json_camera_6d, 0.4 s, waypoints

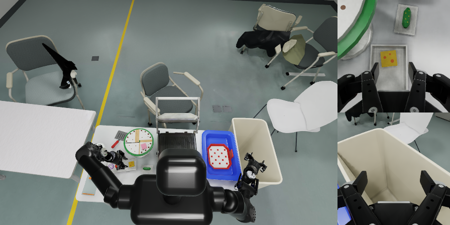R 636 320 1332, 58 -32 75, 75 56 -34, 87. L -307 365 1345, 42 46 78, 14 82 -55, 54. Camera 1423, 2 -55 -84
{"right": {"position": [0.636, 0.320, 1.332], "rotation": [0.315, -0.762, -0.566, 0.753, 0.564, -0.340], "gripper": 0.087}, "left": {"position": [-0.307, 0.365, 1.345], "rotation": [0.898, -0.338, -0.283, 0.136, 0.823, -0.552], "gripper": 0.054}}

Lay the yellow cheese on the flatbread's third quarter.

{"right": {"position": [0.636, 0.320, 1.332], "rotation": [0.316, -0.762, -0.566, 0.752, 0.564, -0.340], "gripper": 0.087}, "left": {"position": [-0.302, 0.369, 1.363], "rotation": [0.895, -0.338, -0.292, 0.133, 0.825, -0.549], "gripper": 0.054}}
